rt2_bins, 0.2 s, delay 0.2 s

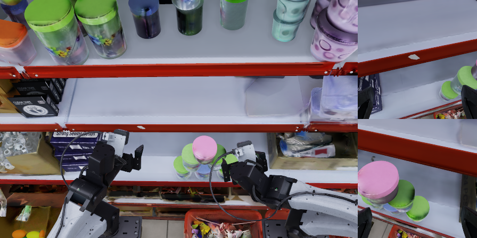R 207 -123 345, 82 23 -52, 30 -95 5, 97. L 219 242 407, 85 -21 -48, -24 -97 0, 98. Camera -250 -1 1339, 52 7 -85, 4 -100 -6

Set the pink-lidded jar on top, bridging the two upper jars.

0 128 128 128 128 129 127 0 128 128 128 128 128 128 1
